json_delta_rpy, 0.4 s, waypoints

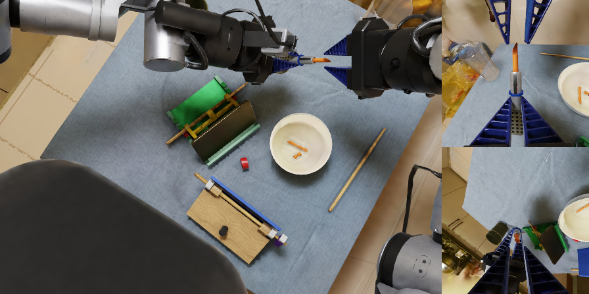R 500 -83 239, 15 49 -86, -71 -55 -43, 23. L 500 -25 171, 46 -74 -49, -89 -38 -26, 16. Camera 167 -56 904, 14 9 -99, 52 -85 0

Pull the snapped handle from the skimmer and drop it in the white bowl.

{"right": {"position": {"x": 3.5, "y": 9.6, "z": -20.9}, "rotation": {"roll": -0.1, "pitch": 0.1, "yaw": -0.1}}, "left": {"position": {"x": 0.0, "y": -0.1, "z": 0.1}, "rotation": {"roll": -0.1, "pitch": 0.0, "yaw": 0.0}, "grip": 0.00}}
